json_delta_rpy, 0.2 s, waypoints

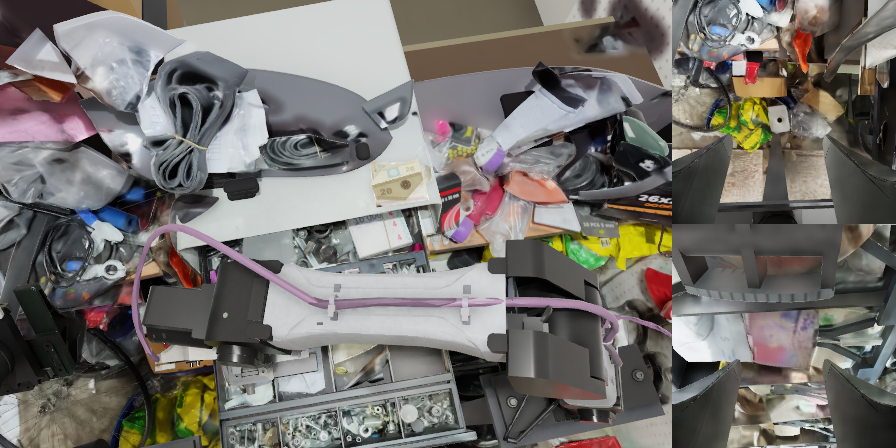R 138 34 1233, 13 1 -99, 99 -5 13, 61. L 174 310 1345, 74 -5 -67, -2 -100 5, 68. Camera 1 -9 1916, 37 -4 -93, -19 -98 -4

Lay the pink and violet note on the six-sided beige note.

{"right": {"position": {"x": -0.5, "y": -5.4, "z": -13.2}, "rotation": {"roll": -1.2, "pitch": 0.4, "yaw": -0.2}}, "left": {"position": {"x": -0.4, "y": -0.3, "z": -0.4}, "rotation": {"roll": 0.1, "pitch": -0.2, "yaw": 0.0}, "grip": 0.79}}
